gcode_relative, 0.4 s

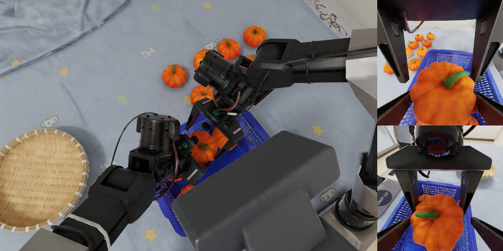R 307 -79 201, -8 56 -82, 99 16 1, 90. L 300 -54 183, 10 -63 -77, -99 -15 0, 77. Camera 176 46 747, 31 -20 -93, -54 -84 0

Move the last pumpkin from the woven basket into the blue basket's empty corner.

T1 G91 G1 X-0.9 Y5.8 Z-7.7 A0.0 B0.0 C0.0 S90.5
T2 G91 G1 X0.0 Y0.0 Z0.0 A0.0 B0.0 C0.0 S37.2
